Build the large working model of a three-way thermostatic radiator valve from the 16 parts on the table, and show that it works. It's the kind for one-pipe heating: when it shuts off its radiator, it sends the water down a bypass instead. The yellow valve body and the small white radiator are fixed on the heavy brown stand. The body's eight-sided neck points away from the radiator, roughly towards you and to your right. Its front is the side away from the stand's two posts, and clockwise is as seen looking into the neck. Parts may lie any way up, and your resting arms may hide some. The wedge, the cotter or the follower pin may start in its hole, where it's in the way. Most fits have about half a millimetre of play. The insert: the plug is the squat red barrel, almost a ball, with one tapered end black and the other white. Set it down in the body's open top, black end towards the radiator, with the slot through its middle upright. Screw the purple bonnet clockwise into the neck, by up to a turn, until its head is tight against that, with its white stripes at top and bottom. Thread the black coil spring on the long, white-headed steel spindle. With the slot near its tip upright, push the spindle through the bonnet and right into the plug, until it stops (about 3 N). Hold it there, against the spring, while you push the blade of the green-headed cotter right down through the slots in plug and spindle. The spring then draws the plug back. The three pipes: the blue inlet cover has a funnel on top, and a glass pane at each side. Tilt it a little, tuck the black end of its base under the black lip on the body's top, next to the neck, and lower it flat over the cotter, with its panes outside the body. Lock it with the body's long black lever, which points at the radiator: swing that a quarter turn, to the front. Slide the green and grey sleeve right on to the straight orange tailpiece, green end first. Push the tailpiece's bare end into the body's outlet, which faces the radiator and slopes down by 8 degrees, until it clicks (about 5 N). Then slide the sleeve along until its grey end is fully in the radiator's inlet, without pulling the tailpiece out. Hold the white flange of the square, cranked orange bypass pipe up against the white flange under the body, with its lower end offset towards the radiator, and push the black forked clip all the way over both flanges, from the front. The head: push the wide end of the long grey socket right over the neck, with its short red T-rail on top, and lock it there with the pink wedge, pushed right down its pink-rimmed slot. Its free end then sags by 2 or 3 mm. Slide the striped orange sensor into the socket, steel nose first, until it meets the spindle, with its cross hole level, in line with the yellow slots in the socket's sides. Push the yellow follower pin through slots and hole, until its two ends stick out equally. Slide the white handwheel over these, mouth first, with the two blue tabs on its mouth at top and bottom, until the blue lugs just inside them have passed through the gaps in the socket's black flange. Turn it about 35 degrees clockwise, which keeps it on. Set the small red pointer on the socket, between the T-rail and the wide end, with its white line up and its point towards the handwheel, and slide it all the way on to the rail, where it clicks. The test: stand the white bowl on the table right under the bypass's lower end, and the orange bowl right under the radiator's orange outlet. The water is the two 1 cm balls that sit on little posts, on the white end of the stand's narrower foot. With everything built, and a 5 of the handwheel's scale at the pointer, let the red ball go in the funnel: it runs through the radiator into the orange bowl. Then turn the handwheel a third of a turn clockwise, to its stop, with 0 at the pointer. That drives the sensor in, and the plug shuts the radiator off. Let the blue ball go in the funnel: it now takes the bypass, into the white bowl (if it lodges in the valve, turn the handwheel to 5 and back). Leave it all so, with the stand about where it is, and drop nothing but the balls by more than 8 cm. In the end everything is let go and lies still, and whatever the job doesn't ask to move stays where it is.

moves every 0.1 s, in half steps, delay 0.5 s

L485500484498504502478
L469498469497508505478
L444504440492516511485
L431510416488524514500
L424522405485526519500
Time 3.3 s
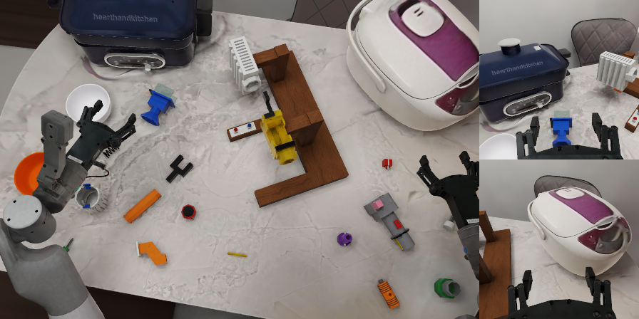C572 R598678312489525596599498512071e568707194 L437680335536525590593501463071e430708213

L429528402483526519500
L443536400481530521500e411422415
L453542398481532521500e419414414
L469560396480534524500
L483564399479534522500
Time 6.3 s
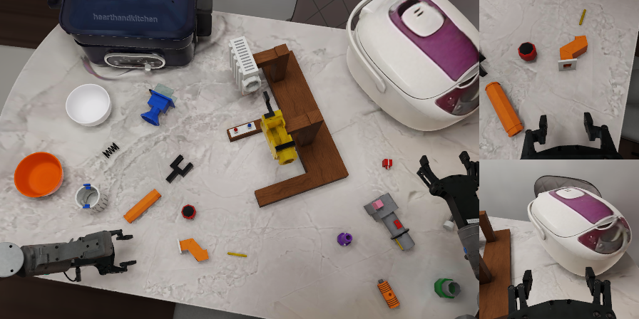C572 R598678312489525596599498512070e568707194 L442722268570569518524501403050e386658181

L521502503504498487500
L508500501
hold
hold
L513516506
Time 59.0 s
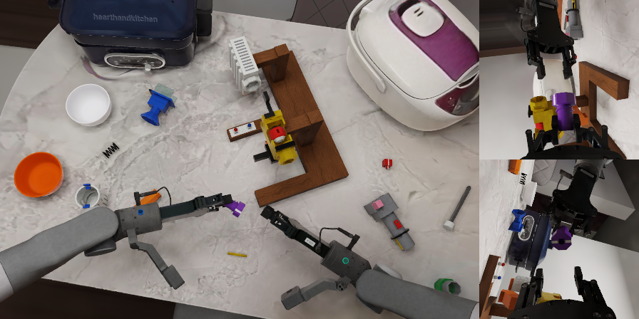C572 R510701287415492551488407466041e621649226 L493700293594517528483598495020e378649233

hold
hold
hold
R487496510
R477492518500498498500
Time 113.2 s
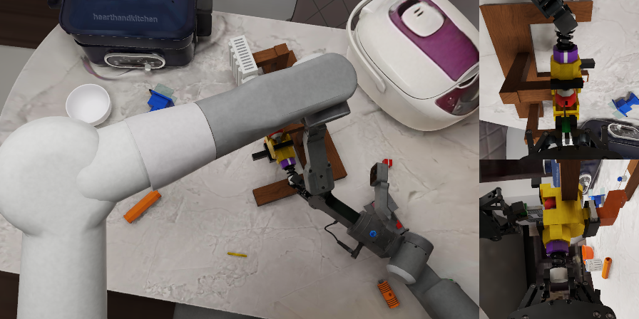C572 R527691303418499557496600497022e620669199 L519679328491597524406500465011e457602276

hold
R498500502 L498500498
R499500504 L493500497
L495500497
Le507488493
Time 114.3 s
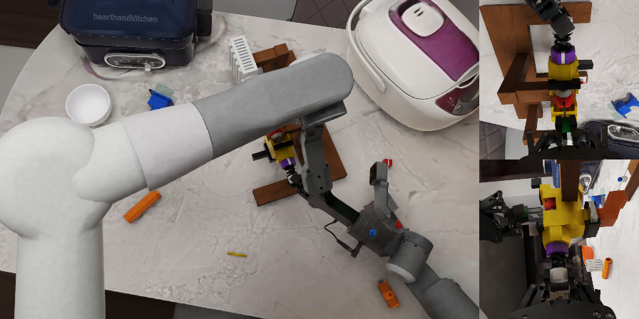C572 R527691304418498557496600497022e619670199 L518679328491597524407500464011e457601276

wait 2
L500504500
L502506500498502502490
L500508500
L500510502e511492492
L498510502e509492492
L498506502
L498506500
L500506500
L500504500
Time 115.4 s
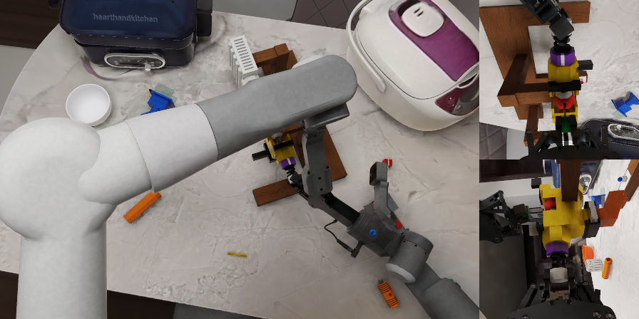C572 R527691304418498557496600497022e619670199 L519680328490597524406499465011e458600275

hold
hold
hold
L500510500
L500516500
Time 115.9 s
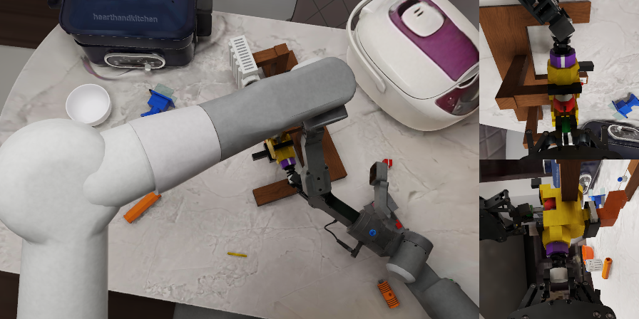C572 R527691304418498557496600497022e619670199 L518681328490597524406499465011e459600274

L500512500
L500510500
L500512500
L500512500500498500490
L500510500
L500508500
L500508500
L500508500
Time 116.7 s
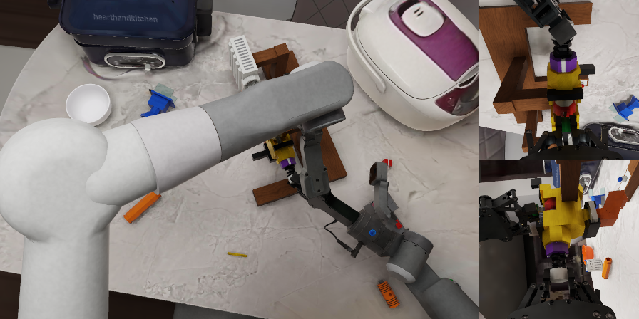C572 R527691304418498557496600497022e619670199 L518684328490597524406499465011e459600275

L500506500
hold
hold
hold
hold
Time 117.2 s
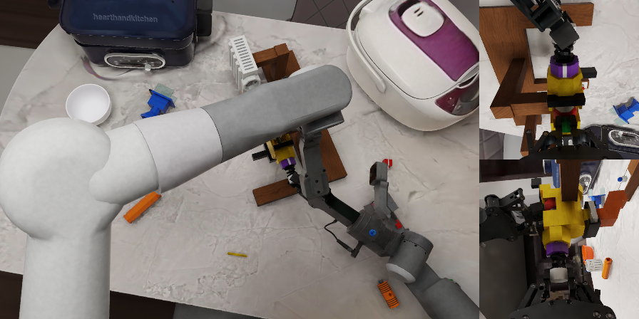C572 R527691304418498557496600497022e619670199 L518686328490597524407499464010e459601275

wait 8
L500504500500500500514
L500504500500500500508
L500502500500500500506
hold
hold
hold
hold
hold
L502486498
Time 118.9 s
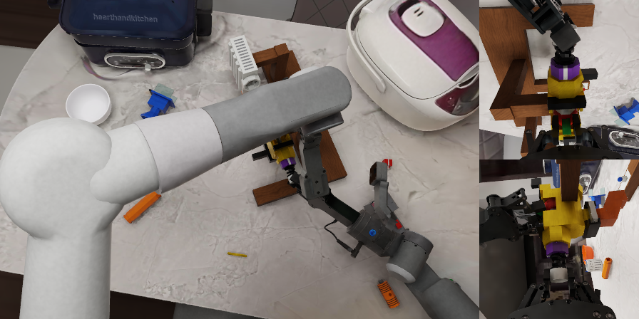C572 R527691304418498557496600497022e619670199 L518687328490597524407499464018e460601275

L503472493
L505464493
L505466493
Re491516493 L503472495
Re491516493 L504484499
L502494502
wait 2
R502500498
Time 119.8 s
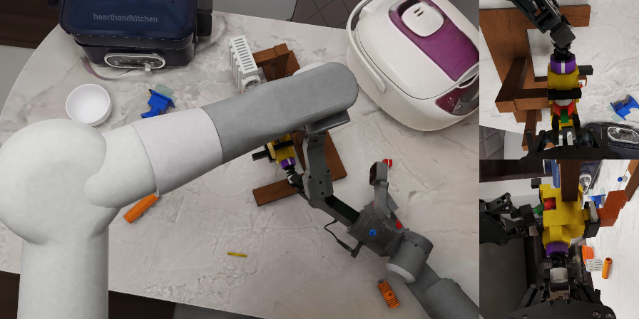C572 R527691304418499557496600497022e619670198 L519680326489597524407498465018e459599274

R503500491
R503500493
R503500491502500502490
R504500489e495508485
R503500491e493510485
R503500491
R502500489
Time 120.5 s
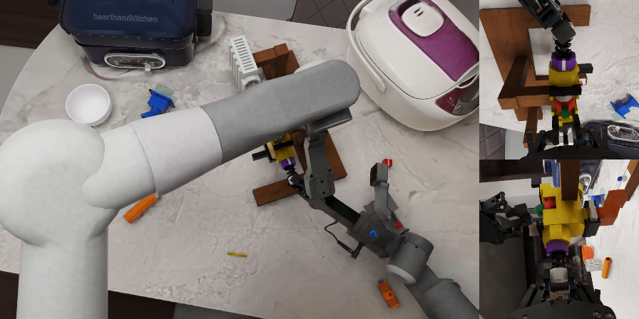C572 R527691303418498557496600497022e619671197 L519680326490597524407499464018e459599274

R503500491
R501500496500500500514
R500500498500500500513e495508493
R500500498500500500511e495508495
R493496495
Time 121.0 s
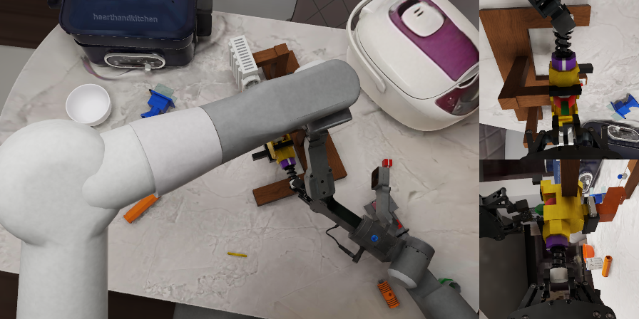C572 R528691301418497557495600498022e618672194 L519680326490597524407499464018e459599274

R493496495
R495496495
R497498496
hold
hold
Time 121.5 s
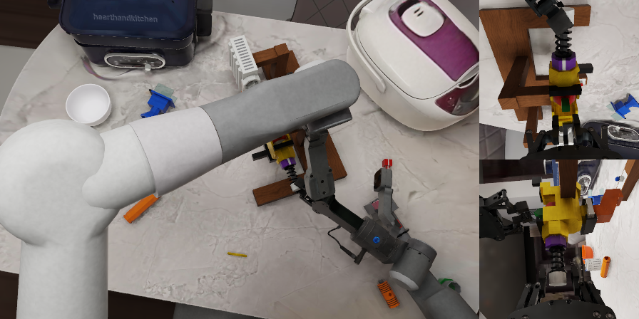C572 R529691301419498558496600498033e618672193 L519680326490597524407499464018e459598274

hold
hold
R505500495 L479496506499508496540
R511500492 L460492513497514492540
R522502484 L423496523498528486536
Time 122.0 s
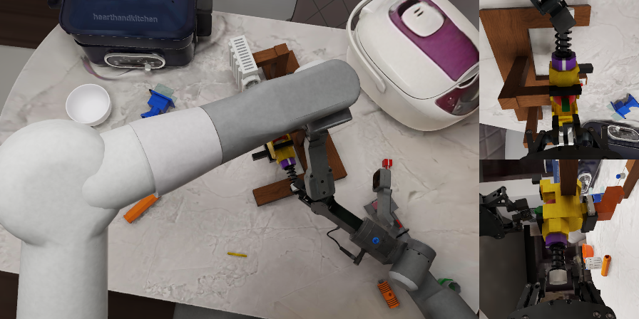C572 R528691300418498558495600498033e618671193 L519680326490597524407499464018e458598274

R529502479 L399506529501542482518
R525504482e505484479 L385528527505546483507e357504483
R518504487e499496482 L392546520508544489500e369524481
R509502494 L395560515510536496500
L402570518510528498500
L403574516510522500500
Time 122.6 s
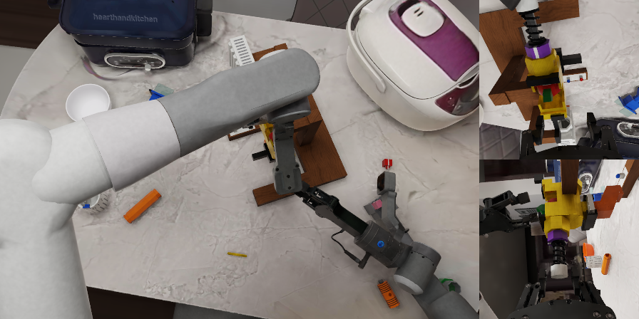C572 R532691297418497557495600498033e619669191 L506679331504597524401508486063e442598273

L404574518510518500500e416568483
L402572520511516502500e420574481
L406570518510514500500
Re492514491 L406566519510514500500
Re490516491 L400568520511514502500
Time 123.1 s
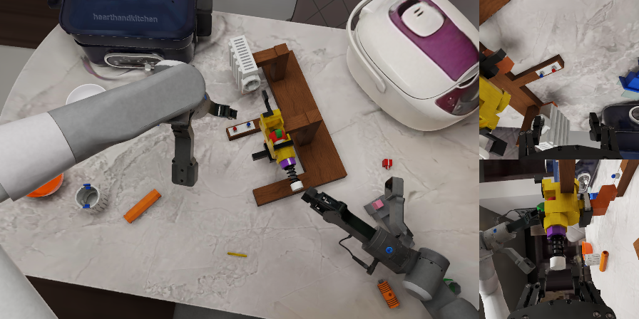C572 R534691296418497558495600498033e620667189 L481692338517593532403511519064e414606269

L398568521515512504500e447558464
L400570518515512504500e451560461
L425558512510508500500
L444544507508504499500
L474524502
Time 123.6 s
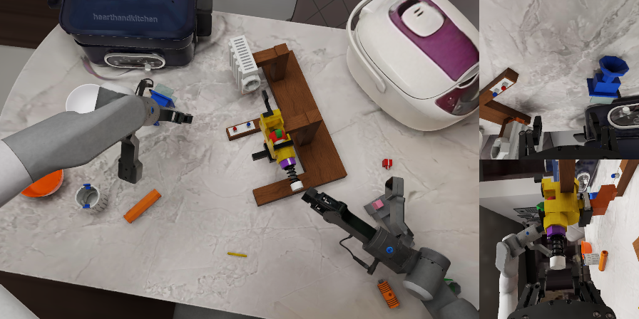C572 R534691296418498557495600498033e619668188 L459706345521589540406506534064e398619264

Re493512493 L487514496
Re493510495 L502504498
L502504498
L502504498
L502504498
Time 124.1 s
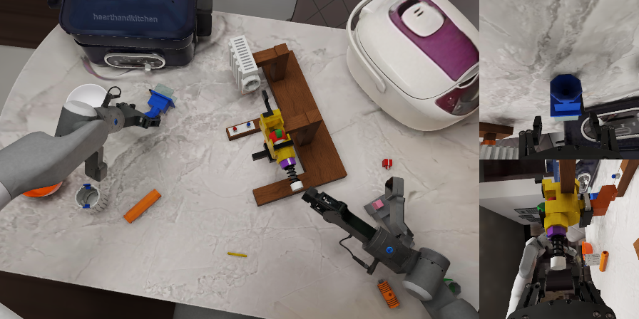C572 R535691296418497558495600498033e619669188 L439718350523584549409500542064e389628257

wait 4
L505522505
L508538511
L503534506
L501528504
L501526508498500502500
L503526506
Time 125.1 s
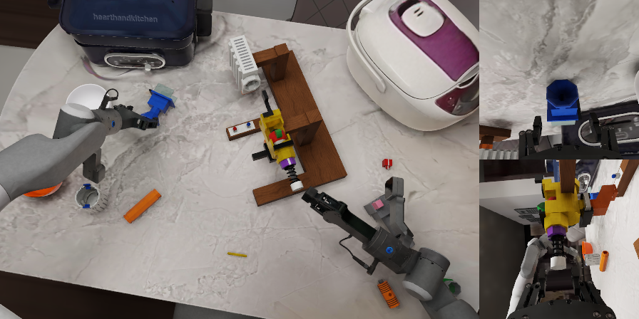C572 R534691296418497557495600498033e618670187 L439719350523584549409500542064e389629257

L503520506e503518508
L501516504e500518502
L499514504500500500491
L497512505500500500491
L501510504500500500493
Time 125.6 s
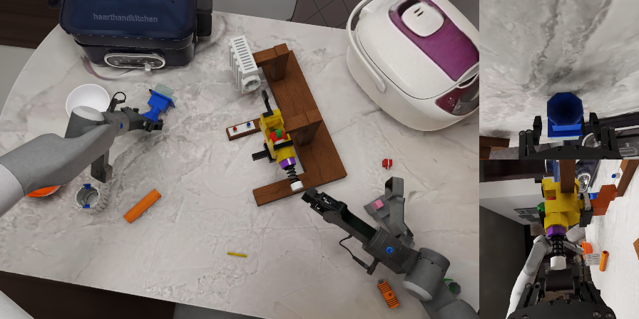C572 R534691296418497557495600498033e618670187 L441727352523585548410500543064e392632261

L501510504
L501512504
L500506502500500500460
L500502500500500500460
L498500502500500500460
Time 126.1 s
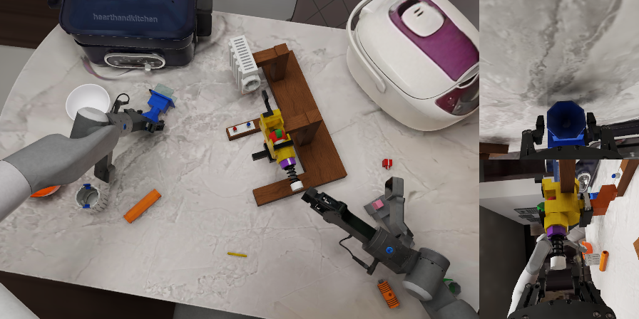C572 R534691296418497557495600498033e618670187 L441731353523585548410500543056e393634263

L498500502500500500460
L498500500500500500460
hold
hold
hold
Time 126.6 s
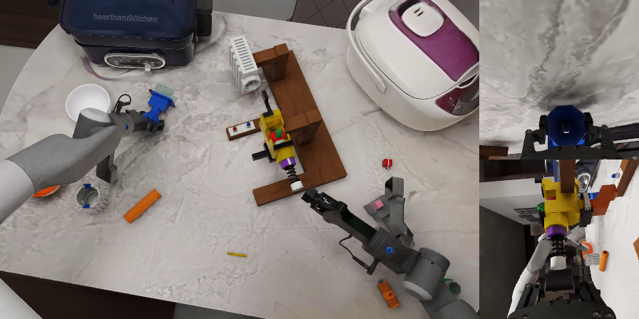C572 R534691296418497557495600498033e618670187 L441732353523585548410500543050e394635263

hold
L502476500
L504454499500498498490
L520412499494488489490
L535384492487480482490
L546370495484476478490
L547372492484474476490
L548382494484476476490e499482494
L545390493484478478490e502484500
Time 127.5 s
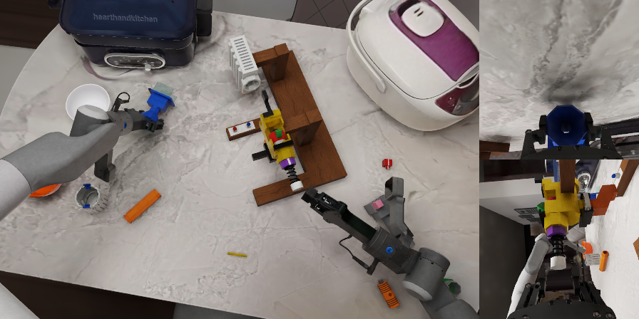C572 R534691296418497557495600498033e618670187 L442725351523586545408504539050e393632262

L543400493484476478490
L545406491484476478490
L549408490482474477490
L551408490480472475490
L559406486477468471490
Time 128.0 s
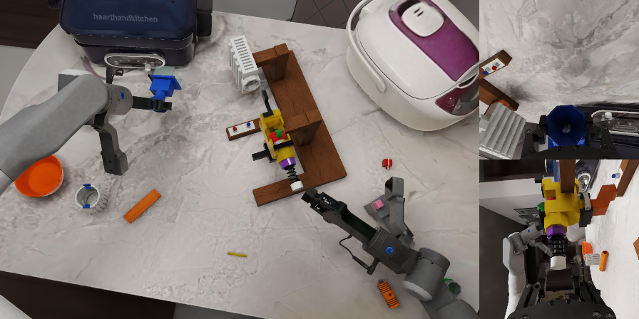C572 R534691296418497557495600498033e618670187 L453699348531588537405526517050e392626260

L562406484475464470490
L570408480472462466490e511488506
L574414480470460464490e507494505
L577430475468460463490
L579444473468460465490
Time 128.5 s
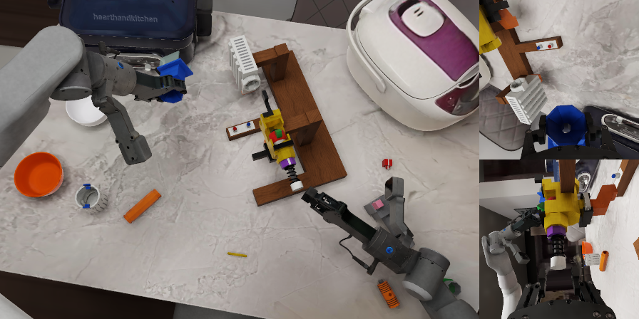C572 R534691296418497557495600498033e618670187 L466677343542586528413547486050e395619261

L579456473470460462490
L579466473470460462490
L574484472466460463490
L572496472466460463490
L572512472468460465490
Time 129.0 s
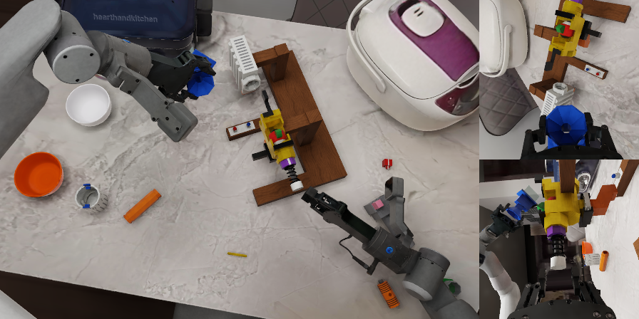C572 R534691296418497557495600498033e618670187 L486656337561576524450560438050e397616262

L572522470468460465490e496554513
L568536469468464467490e501562518
L564544469470468466490
L547546476478478477490
L535542480484486486490
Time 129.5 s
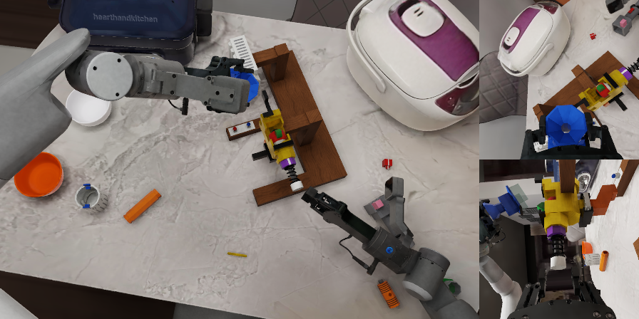C572 R534691296418497557495600498033e618670187 L505651332574561529494549413050e396619262

L519520491493492493490
L509506492
L504496497
L502496498
hold
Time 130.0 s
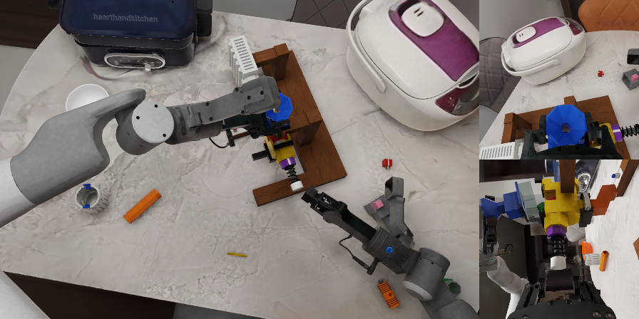C572 R534691296418497557495600498033e618670187 L519661327578549540533522408050e397631265

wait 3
L500506498498502500490
L500510498498502502490
L498512500
L498508500
L500506500
hold
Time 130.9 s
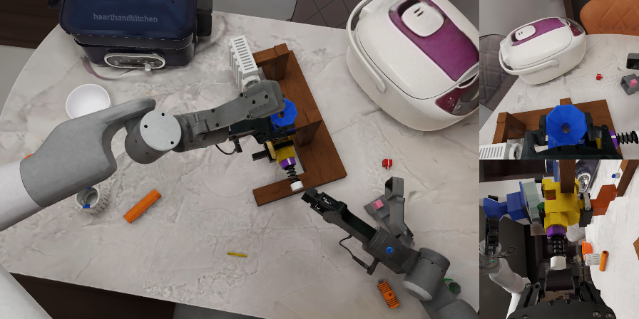C572 R534691296418497557495600498033e618670187 L521661325579548539533521408050e397632266

hold
L500504500
L500508500
L500508500
L500506500
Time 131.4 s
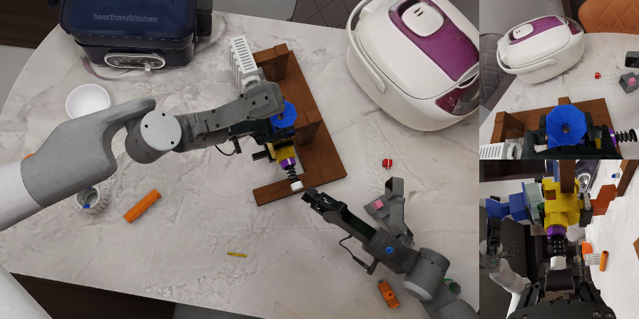C572 R534691296418497557495600498033e618670187 L521663326578549539532521408050e397632266

L500506500
L500510500
L500510500
L500510500
L500510500
L500510500
L500506500
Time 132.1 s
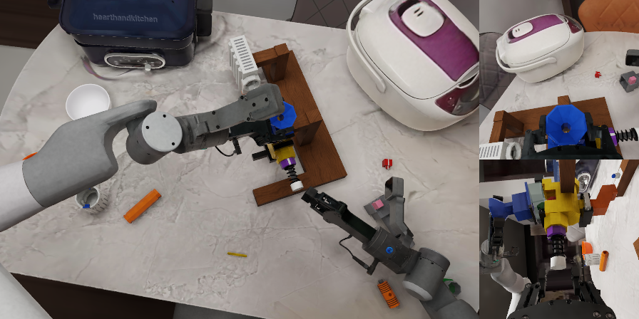C572 R534691296418497557495600498033e618670187 L521664326578549539532521408050e397633266

hold
hold
hold
L500510498
L500520498502500498490
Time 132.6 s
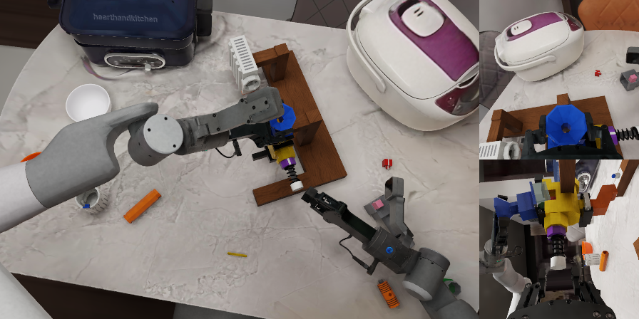C572 R534691296418497557495600498033e618670187 L521666326578549539532521408050e397634266

L499516496
L499508494
L501502492
L501502492
L499502496491502497490
L498504500487502496490
L498506502485500494490
